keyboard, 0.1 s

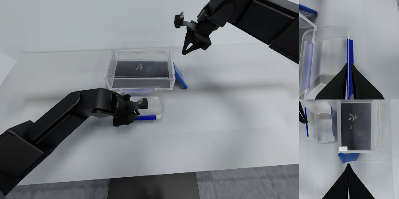R 140 321 405, -39 92 0, 1 0 100, 0. L -49 442 182, 52 85 11, 4 10 -99, 10. Base. Camera 512, 0 86 50, 100 0 0

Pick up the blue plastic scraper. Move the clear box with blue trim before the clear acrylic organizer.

R> f1 s1 L> r1 s1 x4
